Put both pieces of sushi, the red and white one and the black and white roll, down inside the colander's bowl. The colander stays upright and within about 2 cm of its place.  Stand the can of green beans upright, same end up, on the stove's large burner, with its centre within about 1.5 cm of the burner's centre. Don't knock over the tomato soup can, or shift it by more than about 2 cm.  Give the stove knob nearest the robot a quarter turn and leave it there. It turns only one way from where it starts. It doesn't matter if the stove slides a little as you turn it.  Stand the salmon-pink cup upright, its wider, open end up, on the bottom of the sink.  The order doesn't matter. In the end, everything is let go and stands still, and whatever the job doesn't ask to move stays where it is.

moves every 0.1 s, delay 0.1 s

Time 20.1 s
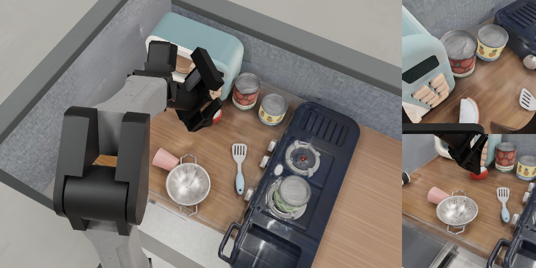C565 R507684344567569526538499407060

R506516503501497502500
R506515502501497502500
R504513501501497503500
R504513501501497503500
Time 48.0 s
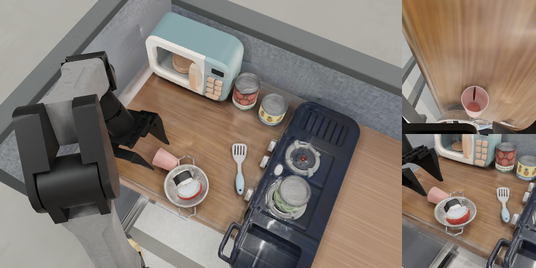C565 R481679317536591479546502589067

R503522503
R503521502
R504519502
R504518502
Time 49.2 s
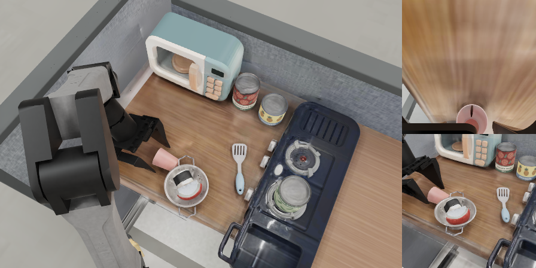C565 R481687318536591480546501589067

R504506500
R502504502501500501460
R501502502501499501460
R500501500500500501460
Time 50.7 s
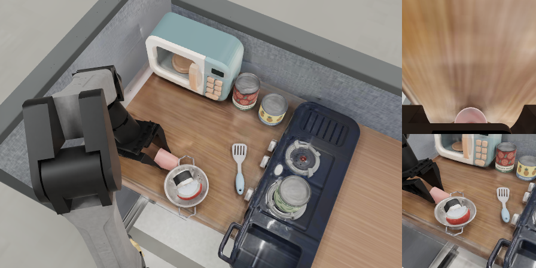C565 R483688318536591481546501589040

R510436493510510501490
R516440482515515501490
R520455473516518501490
R519471468514520500490
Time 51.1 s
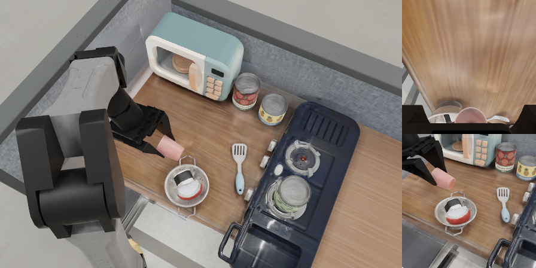C565 R487673319533594490553490584040

R517483470514520500490
R515488477517520501490
R515488483521520500490
R516488487523520500490
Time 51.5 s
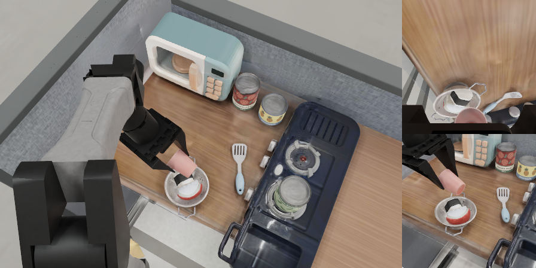C565 R494669308532595495568481571040

R515489489523520500490
R515491489523521501490
R515492489523520501490
R515492489523520501490
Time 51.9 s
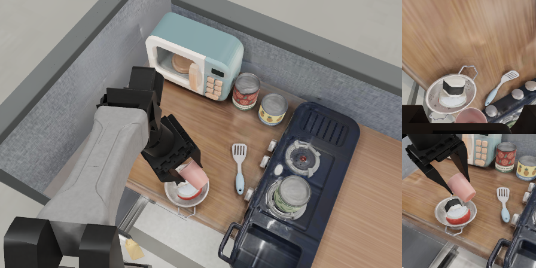C565 R500667302533594507580468552040

R514492490524520501490
R513493491524519502490
R512494491524519502490
R512494492524518502490
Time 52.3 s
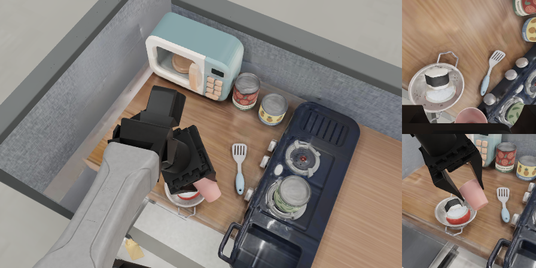C565 R507666296537591519587459527040

R512495492523518503490
R512495493524518503490
R512495493524517503490
R511495493524516502490
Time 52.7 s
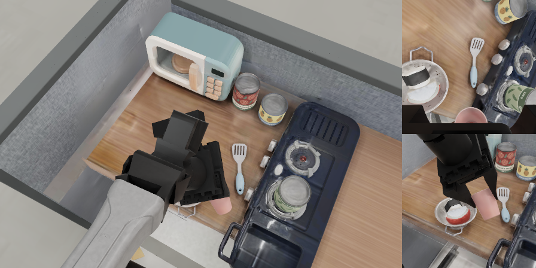C565 R513666290542586528590456500040

R512495494524516502490
R512495494524516502490
R513495494524516502490
R513494495524515502490
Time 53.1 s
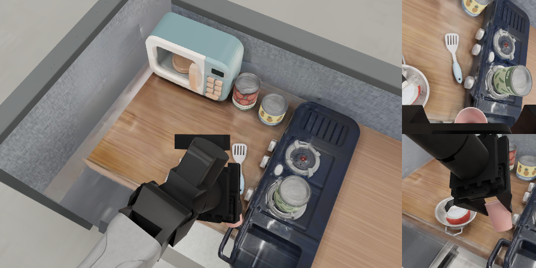C565 R518667284548581535588458477040

R513494495524515501490
R514494496525514501490
R514495495525514501490
R515495496525514501490
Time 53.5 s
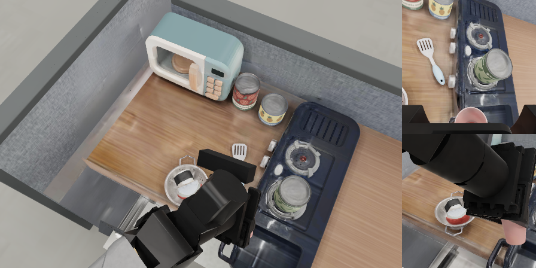C565 R525668277557573539579466449040

R515495497525513500490
R515494498525513499490
R515494498523512499490
R516494498522511498490
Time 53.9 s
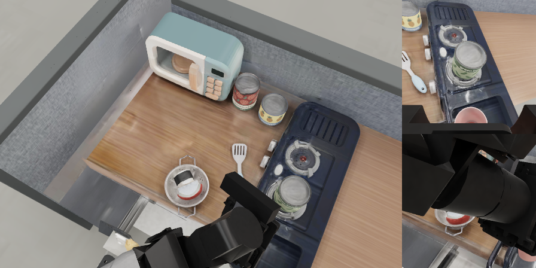C565 R531670271564565540567478429040

R517497498521509498490
R517503497519508498490
R514508499517505499490
R512508503514503498490
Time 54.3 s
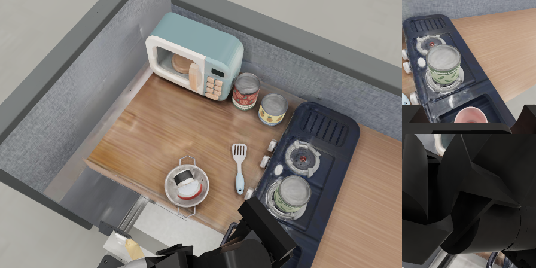C565 R536672266571558540555489417040

R510505505512501498490
R508497508510500496490
R507495508508499496490
R505497508507499497490
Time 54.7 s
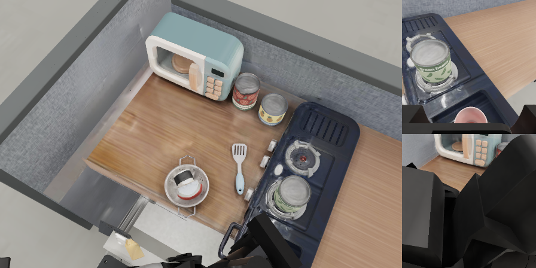C565 R538677265572556541552496415040

R503502506506499499490
R502504505505500499490
R501501506505500499490
R501500506505499499490
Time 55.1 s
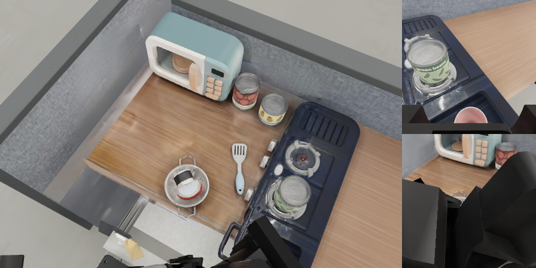C565 R539680265573555542551497414040

R502500506505499499490
R501500506504499500490
R499500506504499500490
R497500506504499501490
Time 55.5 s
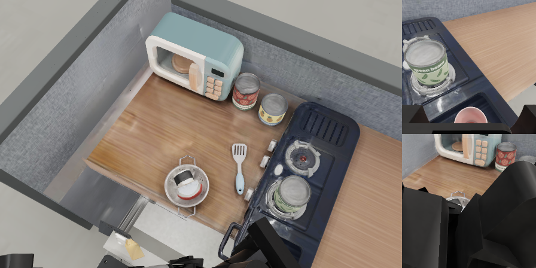C565 R540680265574553542551497414040

R497500506504499502490
R497500506504499502490
R497500506503499502490
R497500505503499502490
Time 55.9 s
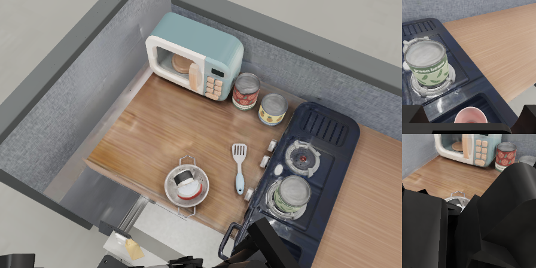C565 R540680265574552542551498414040

R497500504
R498500503
R498500502
R498501501
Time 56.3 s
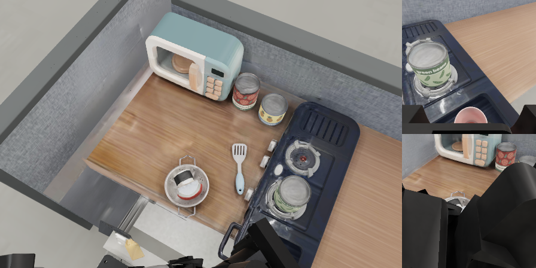C565 R540680266574552544551500414040

hold
hold
R499501500500500501523
R499501500500500501523
R499500500499500500523
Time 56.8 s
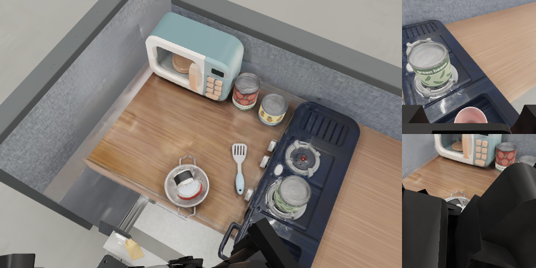C565 R540680266573552544551500414049

hold
hold
hold
hold
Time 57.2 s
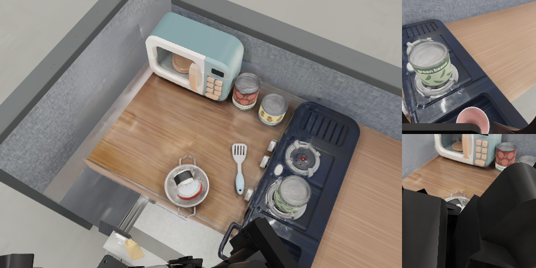C565 R539680266573552544551501414063

R497495497
R494489495
R488479491
R483471488
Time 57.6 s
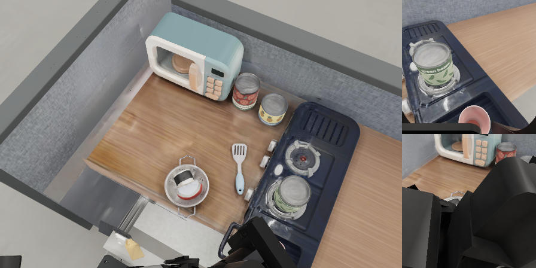C565 R538679266573551544552500414063

R482464496498505503500
R482461507496509505500
R485477518494515508500
R489495517493524511500
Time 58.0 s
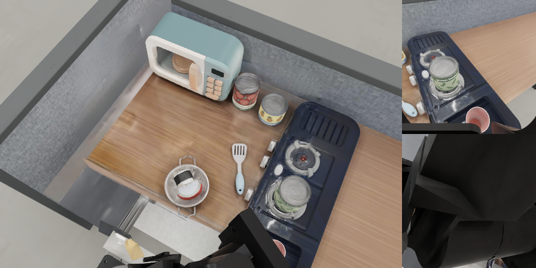C565 R534667266575549543551498414063

R496508509491533511500
R502511503490539510500
R507505501491541505500
R510498504492541500500
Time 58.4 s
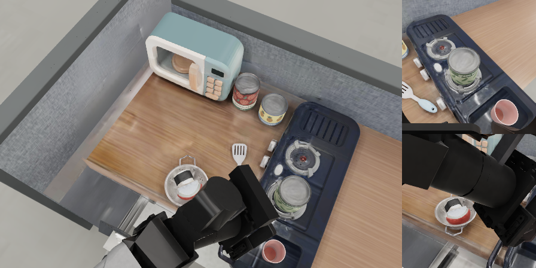C565 R527669278571563530542495409063

R510497509493539498500
R509497513494538498500
R507499516494536498500
R505500517494534499500
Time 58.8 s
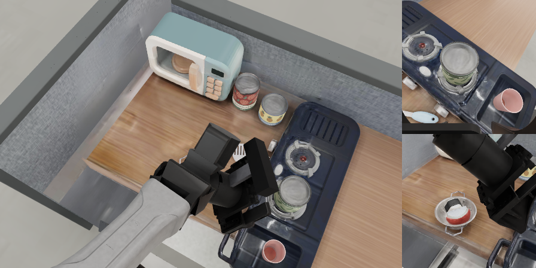C565 R526673284571570495509483402063

R502502519494532500500
R499503520494531500500
R499501511495523499500
R497501509495520499483
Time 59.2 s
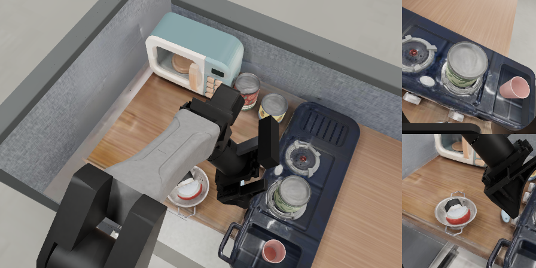C565 R526674291565571472485476404063

R497500507495518500483
R499501512495517500495
R500501510497512500506
R498501506497510500500
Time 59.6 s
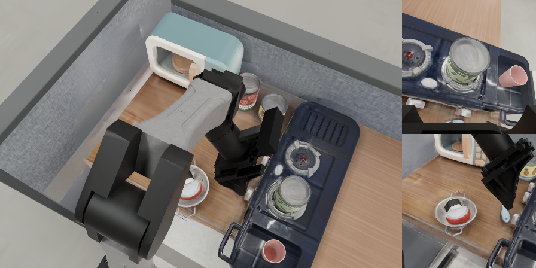C565 R525675296558570457467472410047

R498501507498509501500
R499503511498509502500
R498505512499508502500
R497505509499506502500
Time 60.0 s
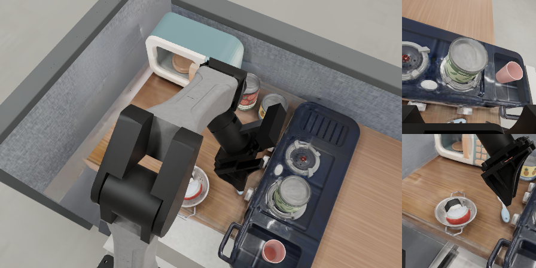C565 R524675298554568450460469414046

R497505509499506502500
R497504511499506503500
R499505511500506502500
R498505508500504502500
